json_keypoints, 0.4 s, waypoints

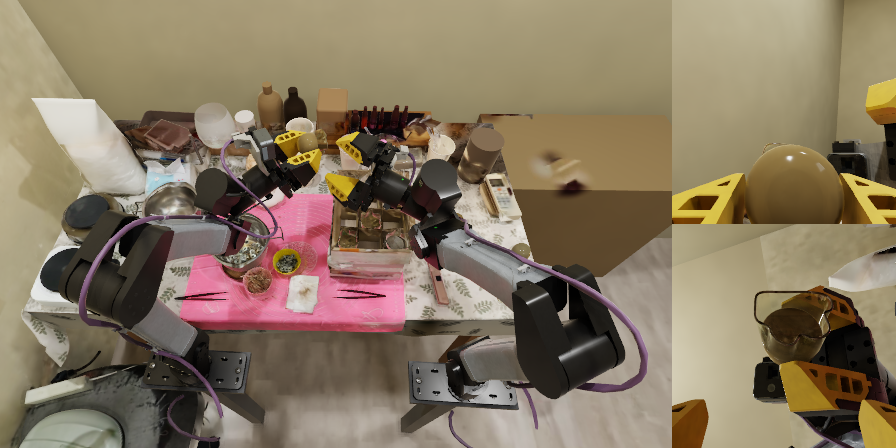R 303 -4 324, 41 90 15, -19 25 -95, 71. L 339 51 322, 49 -80 36, -86 -51 4, 42. Camera -171 -28 840, 55 3 -84, 5 -100 0
{"right": {"points": [252.9, -111.3, 305.8, 311.0, -14.7, 367.3, 294.1, 7.6, 280.6]}, "left": {"points": [280.0, 146.8, 279.0, 311.8, 35.5, 323.4, 365.3, 67.2, 321.1]}}

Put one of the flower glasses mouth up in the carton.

{"right": {"points": [253.4, -111.2, 309.0, 310.9, -14.7, 370.9, 294.9, 7.7, 284.8]}, "left": {"points": [278.0, 150.0, 286.3, 328.3, 51.8, 334.5, 345.3, 62.5, 334.3]}}
